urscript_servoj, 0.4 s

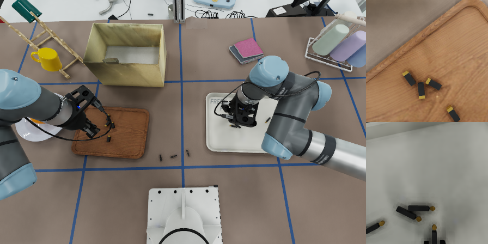R joints 32 -67 95 -78 111 -98, 415 -231 18, 0 0 -100, 26 96 0, 16. L joints -32 -96 -114 -102 -111 -23, 352 328 78, 0 0 -100, -70 -71 0, 20. Camera 189 -7 648, 30 -1 -95, -3 -100 0
servoj([0.5524, -1.1691, 1.6622, -1.3674, 1.9439, -1.7098]) # right
rq_move(207) # right
servoj([-0.5541, -1.6776, -1.9840, -1.7815, -1.9448, -0.3952]) # left
rq_move(197) # left

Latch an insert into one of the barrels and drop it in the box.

servoj([0.5516, -1.1720, 1.6631, -1.3637, 1.9432, -1.7094]) # right
rq_move(205) # right
rq_move(196) # left
